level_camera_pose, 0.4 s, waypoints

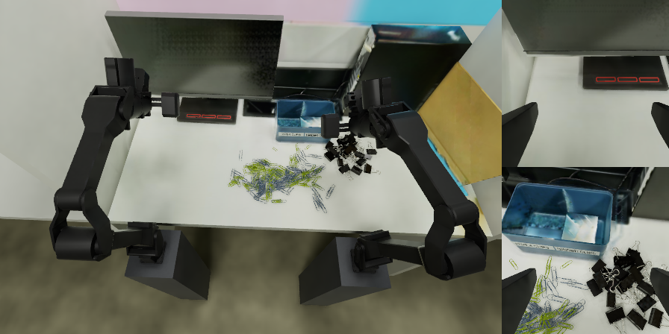R 272 601 499, -7 74 67, 100 0 10, 86. L -276 567 546, 1 67 74, 100 2 -4, 86. Camera 830, 0 86 51, 100 0 0
R568650375493574567600500510086 L431642386501567574600502496086

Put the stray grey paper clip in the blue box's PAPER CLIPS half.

R532672367485588544595500532086 L431642386502567574600502496086
